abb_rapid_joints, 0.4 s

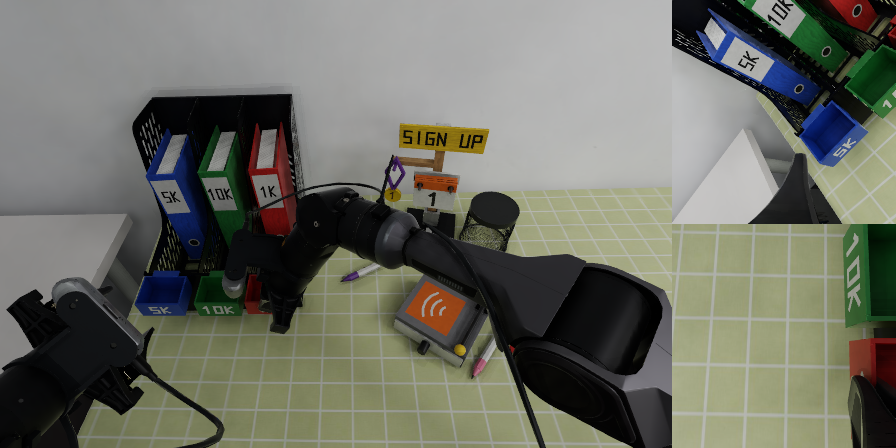R joints 48 130 -111 24 54 -53, 313 151 95, 1 49 -87, 100 0 1, 2. L joints -9 38 -24 14 25 36, 233 287 210, 84 0 -54, -44 -59 -68, 59. Camera 23 24 591, 67 4 -74, 0 -100 -5
T_ROB_R: MoveAbsJ [47.9,130.4,-111.0,23.6,53.9,-53.0], vmax, fine, tool0;
T_ROB_R: g_MoveTo 2.3;
T_ROB_L: MoveAbsJ [-8.9,37.6,-23.9,13.8,25.3,35.6], vmax, fine, tool0;
T_ROB_L: g_MoveTo 59.4;

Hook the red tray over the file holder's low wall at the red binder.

T_ROB_R: MoveAbsJ [47.8,130.7,-110.5,24.4,53.6,-54.1], vmax, fine, tool0;
T_ROB_R: g_MoveTo 0.0;
T_ROB_L: g_MoveTo 59.2;
